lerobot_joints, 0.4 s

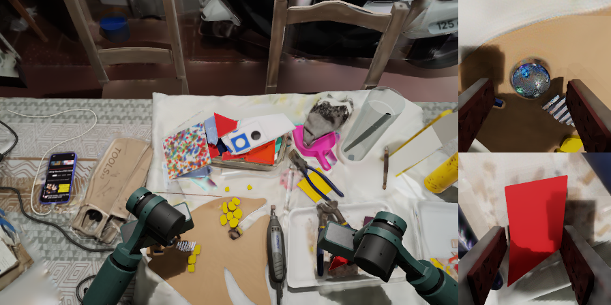R joints 133 -100 41 76 27 -111 -102, 390 -168 33, -1 0 -100, -39 -92 0, 35. L joints -109 -97 122 -96 -4 115 -57, 438 274 33, 1 0 -100, 38 -93 0, 45. Camera 231 101 848, 50 2 -87, 0 -100 -2
{"right_j1.pos": 132.9, "right_j2.pos": -100.4, "right_j3.pos": 41.2, "right_j4.pos": 75.6, "right_j5.pos": 27.4, "right_j6.pos": -110.8, "right_j7.pos": -102.5, "right_grip.pos": 40, "left_j1.pos": -108.9, "left_j2.pos": -97.5, "left_j3.pos": 122.4, "left_j4.pos": -95.5, "left_j5.pos": -4.4, "left_j6.pos": 115.0, "left_j7.pos": -57.1, "left_grip.pos": 53}

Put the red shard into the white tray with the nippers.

{"right_j1.pos": 132.0, "right_j2.pos": -100.0, "right_j3.pos": 40.5, "right_j4.pos": 74.1, "right_j5.pos": 27.0, "right_j6.pos": -108.5, "right_j7.pos": -103.3, "right_grip.pos": 0, "left_j1.pos": -108.0, "left_j2.pos": -97.2, "left_j3.pos": 122.2, "left_j4.pos": -93.8, "left_j5.pos": -4.4, "left_j6.pos": 112.4, "left_j7.pos": -56.8, "left_grip.pos": 50}
